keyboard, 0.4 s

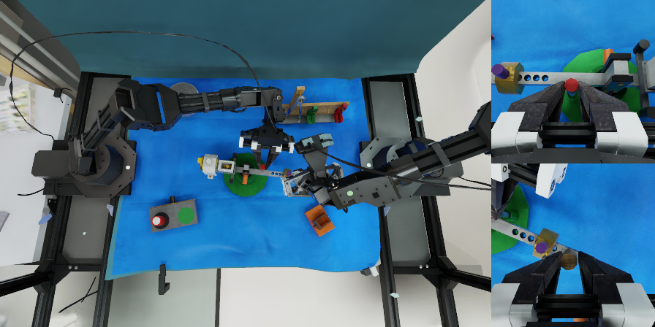R 170 657 128, -12 91 40, 96 0 27, 18. L 63 678 154, -8 64 -76, -99 0 11, 15. Camera 772, 2 97 23, 100 -2 0

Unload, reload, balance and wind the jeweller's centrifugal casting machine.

R> a2 f1 w1 i1 z22 L> x10
